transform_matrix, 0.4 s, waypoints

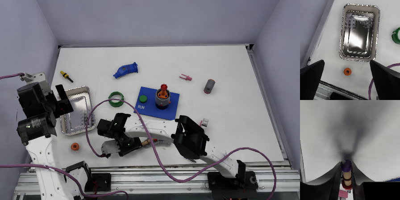R 147 92 26, -5 -7 -100, 92 39 -8, 18. L 223 396 256, 71 29 -64, 38 -92 1, 86. Camera -155 47 969, 50 -1 -87, -1 -100 1
right matrix: -0.391 0.919 -0.051 0.147 0.919 0.387 -0.072 0.092 -0.047 -0.075 -0.996 0.026; gripper: 0.018
left matrix: 0.592 0.383 0.709 0.223 0.250 -0.924 0.290 0.396 0.766 0.005 -0.643 0.256; gripper: 0.086

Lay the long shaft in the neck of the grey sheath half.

right matrix: -0.391 0.919 -0.047 0.148 0.919 0.387 -0.068 0.092 -0.044 -0.070 -0.997 0.020; gripper: 0.000
left matrix: 0.596 0.377 0.709 0.223 0.244 -0.926 0.287 0.397 0.765 0.002 -0.644 0.256
